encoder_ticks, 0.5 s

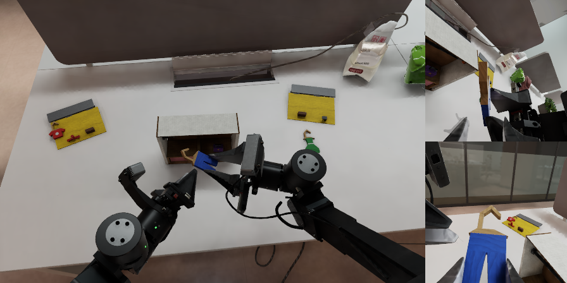R joints 19 108 61 51 -55 2, 411 -13 232, 28 96 3, 96 -28 0, 33. L joints -36 83 49 25 -5 -58, 379 37 248, 82 -54 -17, -15 -50 86, 28. Camera 164 0 748, 51 -3 -86, -6 -100 0
2265,3276,2743,2628,1425,2071,33,1643,2991,2605,2334,1997,1386,28

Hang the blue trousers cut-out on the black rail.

2265,3276,2743,2631,1424,2071,21,1651,3067,2671,2331,2005,1378,29
